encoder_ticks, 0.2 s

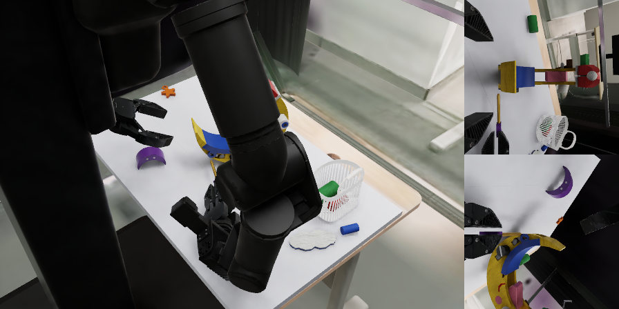R joints -5 -32 82 -47 36 -40 -54, 146 -65 49, 53 82 -20, 70 -30 65, 11. L joints 2 52 -95 -100 18 -29 58, 130 98 133, 81 -36 -46, -41 -91 0, 101. Camera -320 -720 898, 45 58 -68, 79 -61 0
1989,1681,2982,1516,2463,1594,1430,11,2075,2643,972,906,2251,1715,2712,101

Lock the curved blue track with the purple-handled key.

2023,1544,2954,1242,2448,1759,1574,0,2076,2643,972,907,2251,1715,2712,101
